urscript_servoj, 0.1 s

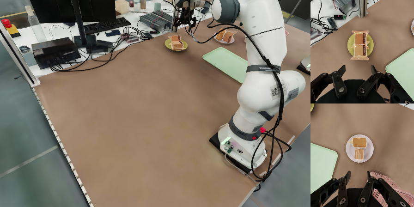R joints -2 17 23 -114 -9 130 5, 560 -323 177, -1 -1 -100, 34 -94 1, 61. L joints -14 42 -15 -76 11 127 5, 709 208 179, 13 -9 -99, -56 -83 1, 88. Camera -61 1135 766, 47 -46 -76, -63 -77 8
servoj([-0.0352, 0.2881, 0.4066, -1.9935, -0.1599, 2.2616, 0.0955]) # right
rq_move(79) # right
servoj([-0.2422, 0.7316, -0.2539, -1.3342, 0.1906, 2.2091, 0.0863]) # left
rq_move(0) # left

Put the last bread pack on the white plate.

servoj([-0.0402, 0.2803, 0.4126, -2.0052, -0.1502, 2.2749, 0.0870]) # right
rq_move(80) # right
